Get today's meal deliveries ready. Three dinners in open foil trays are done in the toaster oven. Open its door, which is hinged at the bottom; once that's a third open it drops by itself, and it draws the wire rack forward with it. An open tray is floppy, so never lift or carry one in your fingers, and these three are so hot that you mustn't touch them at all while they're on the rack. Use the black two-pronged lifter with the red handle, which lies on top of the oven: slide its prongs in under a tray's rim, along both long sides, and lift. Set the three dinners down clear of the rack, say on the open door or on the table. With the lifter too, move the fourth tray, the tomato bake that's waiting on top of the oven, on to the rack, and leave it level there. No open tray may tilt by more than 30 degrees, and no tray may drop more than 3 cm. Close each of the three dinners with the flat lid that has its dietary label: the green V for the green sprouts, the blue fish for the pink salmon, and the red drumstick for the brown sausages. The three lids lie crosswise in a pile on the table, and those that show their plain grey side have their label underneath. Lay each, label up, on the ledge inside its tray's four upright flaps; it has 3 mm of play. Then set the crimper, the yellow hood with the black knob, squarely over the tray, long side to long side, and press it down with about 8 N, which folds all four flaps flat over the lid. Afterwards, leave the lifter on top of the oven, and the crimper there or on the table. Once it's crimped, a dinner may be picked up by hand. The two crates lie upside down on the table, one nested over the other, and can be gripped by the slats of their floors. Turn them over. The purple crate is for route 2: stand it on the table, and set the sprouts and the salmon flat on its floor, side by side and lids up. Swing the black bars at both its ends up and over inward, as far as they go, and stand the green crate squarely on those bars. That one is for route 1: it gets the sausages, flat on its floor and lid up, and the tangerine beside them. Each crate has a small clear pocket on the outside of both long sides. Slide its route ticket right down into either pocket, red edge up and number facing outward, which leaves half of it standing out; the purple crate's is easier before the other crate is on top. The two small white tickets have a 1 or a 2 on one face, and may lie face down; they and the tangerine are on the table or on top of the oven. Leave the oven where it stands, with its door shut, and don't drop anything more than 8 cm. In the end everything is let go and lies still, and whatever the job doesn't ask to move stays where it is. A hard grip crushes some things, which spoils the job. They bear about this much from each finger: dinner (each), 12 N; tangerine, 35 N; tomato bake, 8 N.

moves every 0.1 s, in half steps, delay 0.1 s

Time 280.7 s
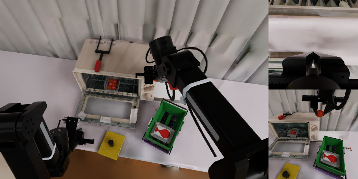C558 R524637347496587549400496499038 L441693321511567574401501514000

R533532436488526499500
R532536444488526499500
R534542448488526499500
R536548449488526499500
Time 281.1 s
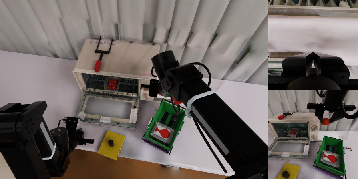C558 R529644335503592540401497514038 L441693321511567574401501514000

R537552459490526499500
R536556467492524497500
R535556472494524497500
R528560481496518498500
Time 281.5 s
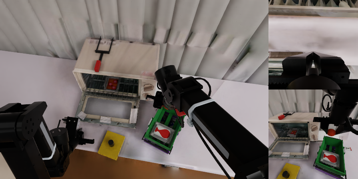C558 R534655327509594532404500528038 L441693321511567574401501514000

R521564489498512498500
R513554494500508498500
R510548497
R506540501
